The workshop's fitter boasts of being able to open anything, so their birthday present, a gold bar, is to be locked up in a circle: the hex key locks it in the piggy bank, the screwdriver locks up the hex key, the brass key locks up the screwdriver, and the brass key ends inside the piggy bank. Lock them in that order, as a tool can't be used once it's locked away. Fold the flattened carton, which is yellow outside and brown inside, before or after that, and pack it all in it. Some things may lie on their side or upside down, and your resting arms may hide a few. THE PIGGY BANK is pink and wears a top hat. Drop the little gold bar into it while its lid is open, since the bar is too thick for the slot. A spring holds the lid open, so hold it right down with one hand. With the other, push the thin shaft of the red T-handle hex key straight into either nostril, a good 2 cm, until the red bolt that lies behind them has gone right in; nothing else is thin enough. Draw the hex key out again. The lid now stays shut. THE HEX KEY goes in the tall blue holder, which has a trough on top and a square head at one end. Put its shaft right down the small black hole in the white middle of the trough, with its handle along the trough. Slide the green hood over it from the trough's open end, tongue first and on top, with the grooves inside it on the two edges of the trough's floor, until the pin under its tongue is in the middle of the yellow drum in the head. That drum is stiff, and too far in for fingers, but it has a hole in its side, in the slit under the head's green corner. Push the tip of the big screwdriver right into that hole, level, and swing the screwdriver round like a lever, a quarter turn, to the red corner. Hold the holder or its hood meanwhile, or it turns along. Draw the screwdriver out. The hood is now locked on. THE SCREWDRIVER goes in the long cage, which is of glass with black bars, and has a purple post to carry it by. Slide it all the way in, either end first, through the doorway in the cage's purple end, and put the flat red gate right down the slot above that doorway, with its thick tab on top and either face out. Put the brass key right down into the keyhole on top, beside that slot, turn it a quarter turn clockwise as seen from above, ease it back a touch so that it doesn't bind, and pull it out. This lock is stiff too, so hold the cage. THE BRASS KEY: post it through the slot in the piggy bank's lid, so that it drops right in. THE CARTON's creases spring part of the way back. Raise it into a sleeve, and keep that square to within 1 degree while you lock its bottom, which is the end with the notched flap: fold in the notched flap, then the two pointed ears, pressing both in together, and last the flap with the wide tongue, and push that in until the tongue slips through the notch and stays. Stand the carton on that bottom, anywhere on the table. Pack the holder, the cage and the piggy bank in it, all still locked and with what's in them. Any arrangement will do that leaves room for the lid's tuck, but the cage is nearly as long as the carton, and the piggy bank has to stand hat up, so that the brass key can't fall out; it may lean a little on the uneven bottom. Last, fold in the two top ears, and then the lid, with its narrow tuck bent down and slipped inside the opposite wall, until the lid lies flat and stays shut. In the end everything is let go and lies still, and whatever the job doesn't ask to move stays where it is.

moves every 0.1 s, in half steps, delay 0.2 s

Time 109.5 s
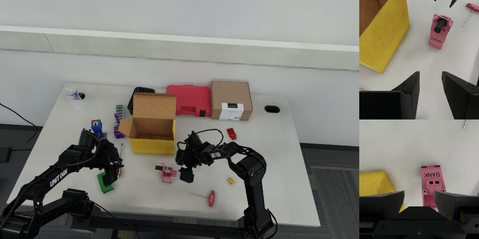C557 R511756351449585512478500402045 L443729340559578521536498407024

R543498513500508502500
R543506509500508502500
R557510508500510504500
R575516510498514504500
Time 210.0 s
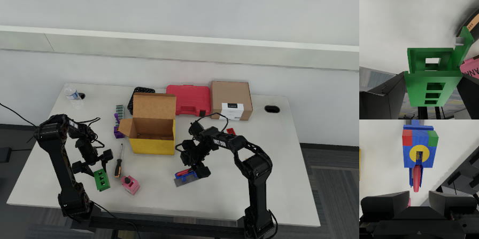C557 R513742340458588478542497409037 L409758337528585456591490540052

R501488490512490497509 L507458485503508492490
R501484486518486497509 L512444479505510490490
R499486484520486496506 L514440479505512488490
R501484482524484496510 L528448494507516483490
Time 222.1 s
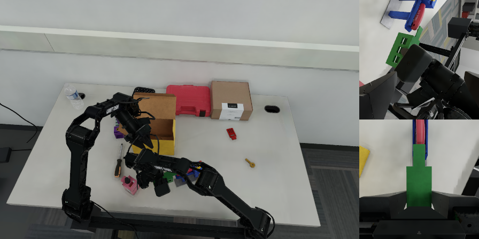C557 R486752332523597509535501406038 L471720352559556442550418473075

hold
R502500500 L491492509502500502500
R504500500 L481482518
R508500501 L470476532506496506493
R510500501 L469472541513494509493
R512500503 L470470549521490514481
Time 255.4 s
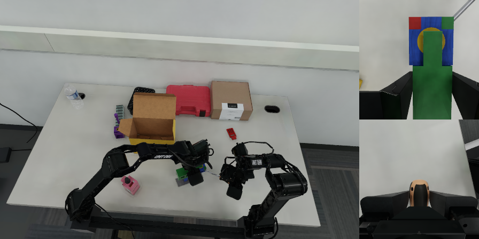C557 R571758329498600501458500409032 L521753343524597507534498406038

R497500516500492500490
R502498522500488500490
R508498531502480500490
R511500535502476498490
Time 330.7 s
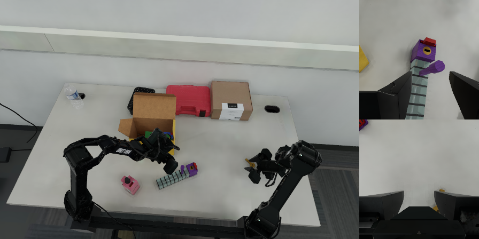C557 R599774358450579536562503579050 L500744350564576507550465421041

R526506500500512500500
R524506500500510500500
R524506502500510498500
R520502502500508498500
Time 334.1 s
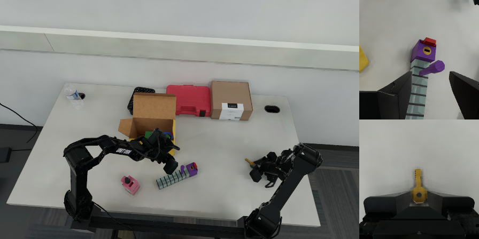C557 R605784363459580544574501568026 L500744350564576507550465421041

hold
hold
hold
hold
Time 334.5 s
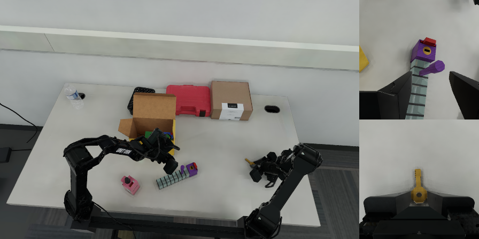C557 R605784363458580543574502568026 L500744350564576507550465421041

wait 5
R500484498502498498490
R498468498
R494450494504490496490
R491436493506482494490
R487430489509474491490
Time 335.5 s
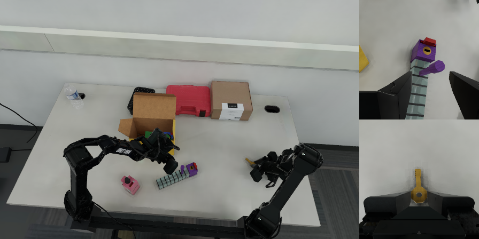C557 R605779362458580543572501569026 L500744350564576507550465421041

R485428487511468489490
R480430481513466487490
R478430480513464487490
R476432476513464489490
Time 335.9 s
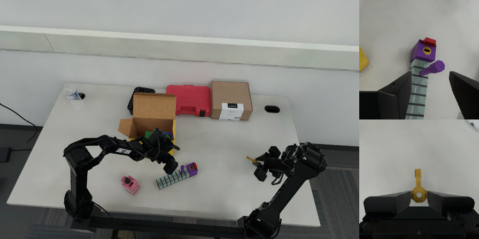C557 R602764359455580539554489584026 L500744350564576507550465421041

R476430476515464489490
R472432470515464491490
R471432468515464491490
R469436466515466491490
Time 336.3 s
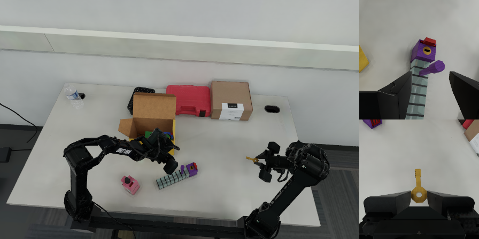C557 R597750354450579536531478593026 L500744350564576507550465421041

R469440466517466491490
R468452474517466491490
R469462482517464491490
R472480496517464493490
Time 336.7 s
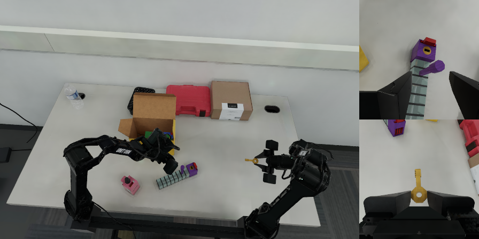C557 R592740348447578533510467594026 L500744350564577507550465421041

R474492506517464493490
R477498512519466492490
R477500514519466492490
R475502514520466494490
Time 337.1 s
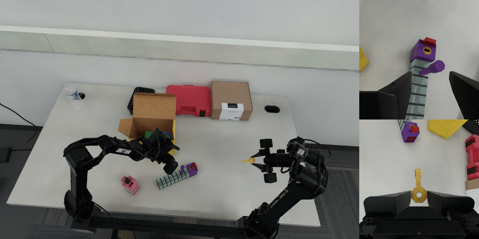C557 R587738349443577529485456588026 L500744350564577507550465421041

R475502514519466492490
R475502510517466493490
R475502512520466494490
R473504510520464494490
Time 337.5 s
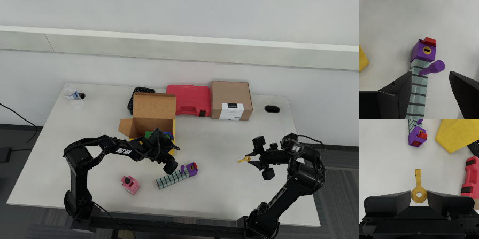C557 R582738352440576525464446576026 L500744350564577507550465421041

R473502512520466494490
R473502512520466494490
R473504510522466496490
R473502508522466496490
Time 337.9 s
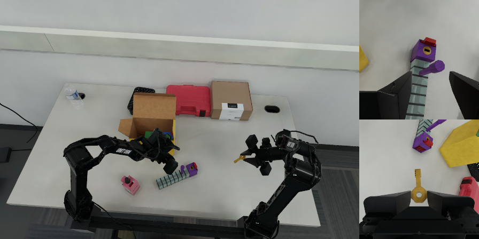C557 R577739354437575521446439558026 L500744350564577507550465421041

R473502508522466496490
R473504510522466496490
R471504508520466498490
R471504508520466498490
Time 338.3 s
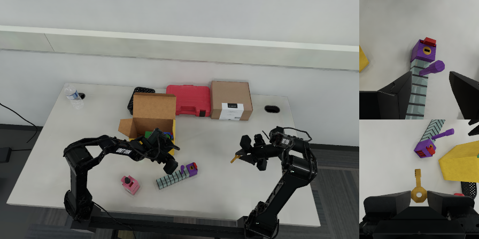C557 R572741356434573516433432530026 L500744350564576507550465421041

R471502508522466498490
R470504506524468498490
R472504506524468498490
R470504504522466500490
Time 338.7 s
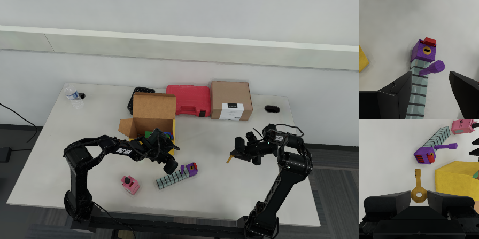C557 R566741357431572511428430507026 L500744350564576507550465421041

R470504506522466500490
R468504505522466500490
R468504503522468500490
R468504503522468500490
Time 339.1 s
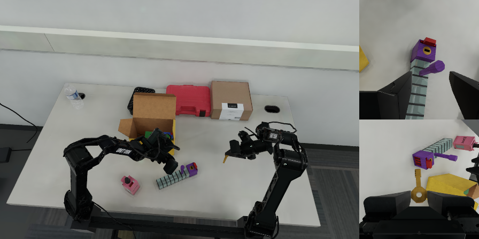C557 R561743358429570506430431480026 L500744350564576507550465421041

R470504502522468500490
R468504503524466502490
R468504503524466504490
R468504501522468504490
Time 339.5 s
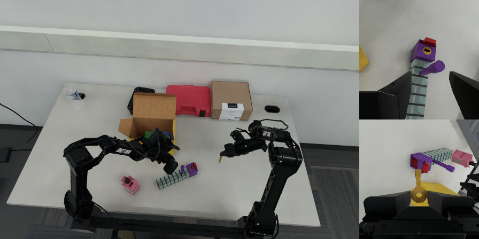C557 R554744359428569501438436454026 L500744350564576507550465421041

R468504501522468502490
R468506501522468504490
R468504499524468504490
R468504497524468504490
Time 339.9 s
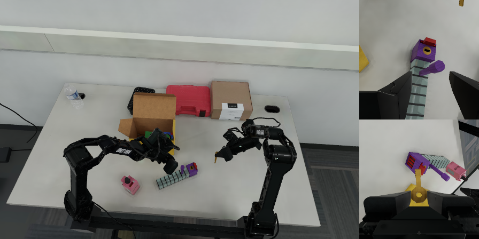C557 R548745359426567495453443433026 L500744350564576507550465421041

R468504499523468506490
R466506499523468506490
R468506497525468506490
R465506495523468506490
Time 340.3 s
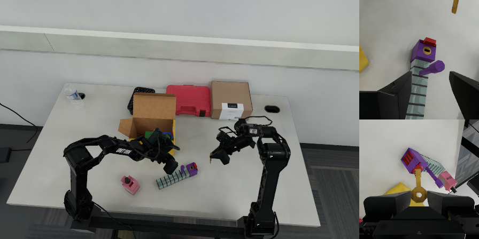C557 R542746358425565489472453416026 L500744350564577507550465421041

R465506495523468508490
R467506495525468508490
R467506493523468508490
R465506493523468508490
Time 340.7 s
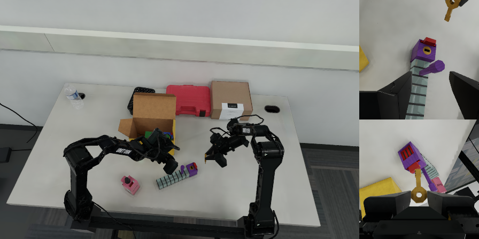C557 R535748357425564482494466406026 L500744350564577507550465421041

R467506493523470510490
R467506491523470510490
R465504491523468510490
R467506491523470510490
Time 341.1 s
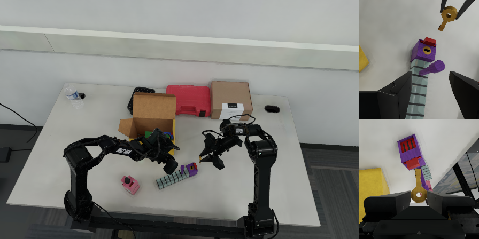C557 R528749355425562476516481403026 L500744350564577507550465421041

R469508490521472510490
R482504495513484507490
R486508497510488505490
R488510497508488505490
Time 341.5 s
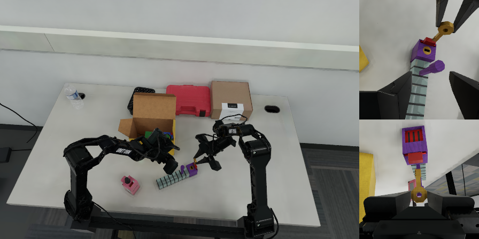C557 R523751353426561470535496406026 L500744350564577507550465421041

R490510497506490504490
R494510500504496502490
R498510500
R500510500
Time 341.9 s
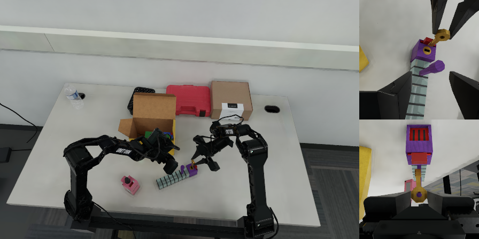C557 R521753352427560468540500408026 L500744350564577507550465421041

R498510500502498502490
R498510500
R500510500
R500504500
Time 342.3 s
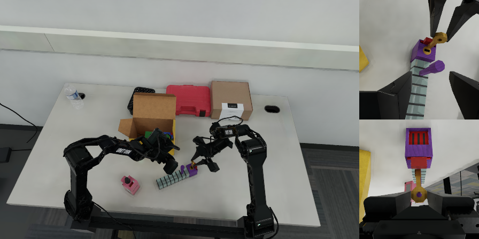C557 R521755352427560468540500408026 L500744350564577507550465421041

hold
hold
hold
hold
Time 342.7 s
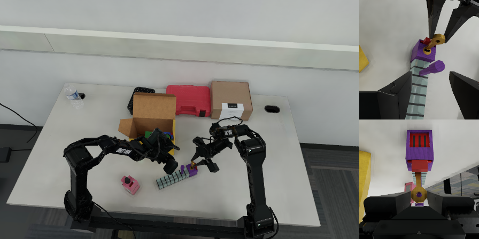C557 R521756352426560469540501408026 L500744350564576507550465421041

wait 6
R498502500
R498504500498500500490
R500504500
R500506500498500500490
R500506500
R498504500498500500490
hold
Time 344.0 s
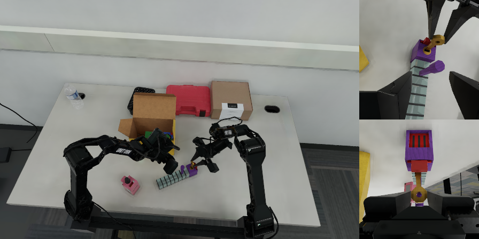C557 R521757352426559468540500408026 L500744350564576507550465421041

hold
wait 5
L489520489504502504507
R500502500 L478540478511506507507
R500502500 L469554468515508509513
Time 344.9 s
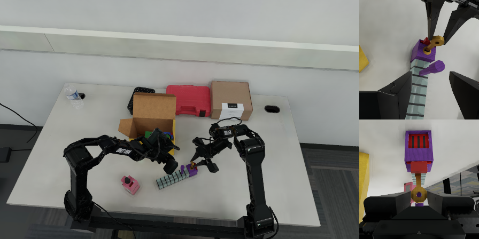C557 R521757352426559467540499408026 L498746348563577508550467420045

R500504498498500500490 L466556471517508511510
R500504498 L467556468515508511506
R500504500 L467556468515508511508
L467556468517508509507
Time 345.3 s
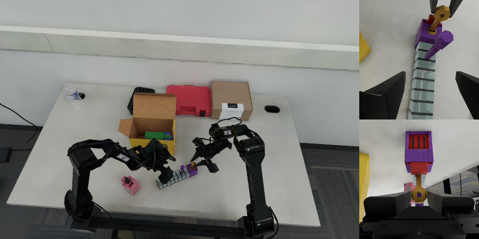C557 R521758352426559467540499408026 L492756343559580512547478414056

R502504498 L470552472517506509505
L478536482511504507500
R500504498 L483528485508504505500
R500504500 L483528485508504505500
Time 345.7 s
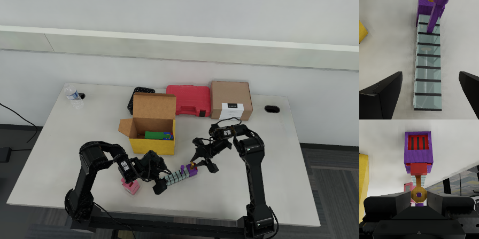C557 R520758352426559467540498408026 L487765338555582517543490410063

R500504498 L485526483508504503500
R502504498 L487522487506502504500
R500502500 L487518491
R500506498 L492514495504502504500
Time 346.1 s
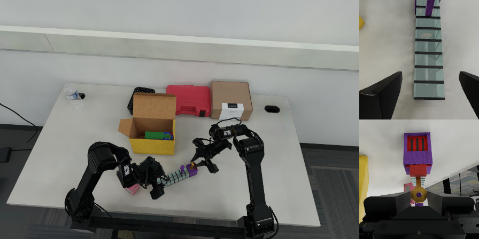C557 R521759352426559467540498408026 L484770335554582520541495409063

R500508500 L494510494
R500506500 L494508496
R500506500 L498504496
R500508500
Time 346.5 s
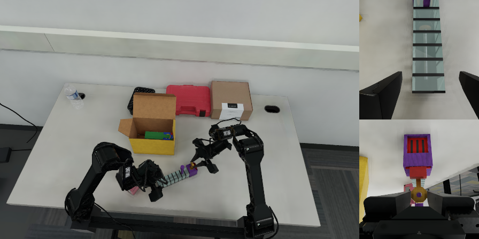C557 R521760352426559467540498408026 L482772334553582521540497408063

R500508500
R500508500
R500508498
R500506498
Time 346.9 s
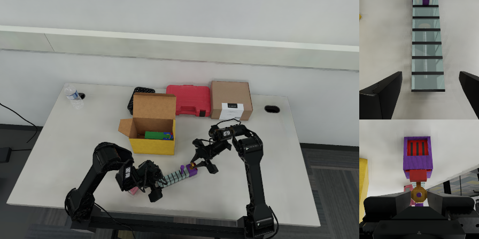C557 R521761352426559467540498408026 L482772334553582521540497408063

hold
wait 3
L504508504
L506516506
L511520507502498502500
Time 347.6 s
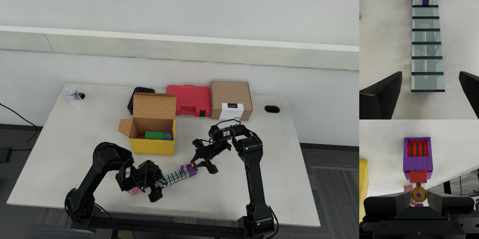C557 R520761352426558467540498408026 L482773334553583520540497408063

L513522507
L513518507
L510514505
L508512503
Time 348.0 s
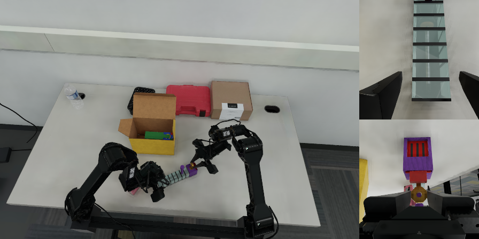C557 R520761352426558467540498408026 L485777335551583522541499409063

L508510503
L508508503
L506506502
L504508502
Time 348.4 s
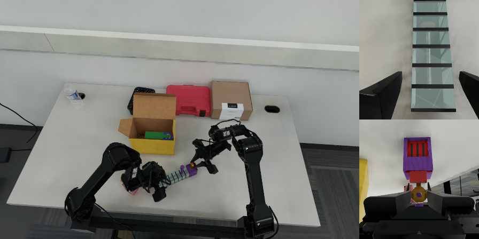C557 R520761352426558467540498408026 L486779336551583522541499409063

L504508504
L504504504500500498460
L502502500500500500460
L500500500500500500460
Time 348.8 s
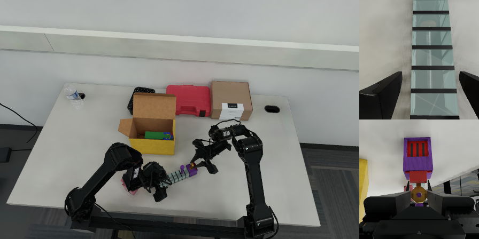C557 R520761352426558467540498408026 L487781337552583522541499409046

L498502498500500500460
L500500498500500500460
L500500500500500500460
hold
